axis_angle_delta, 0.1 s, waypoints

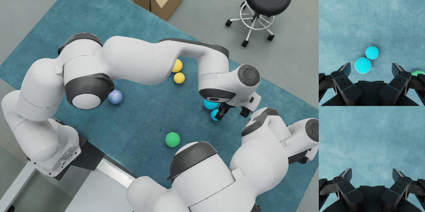R 433 -498 129, 0 0 -100, -100 0 0, 85. L 461 -255 160, -1 0 -100, -100 -1 1, 85. Camera 60 -202 1264, 23 14 -96, 54 -84 0

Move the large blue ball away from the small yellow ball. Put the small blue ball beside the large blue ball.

done
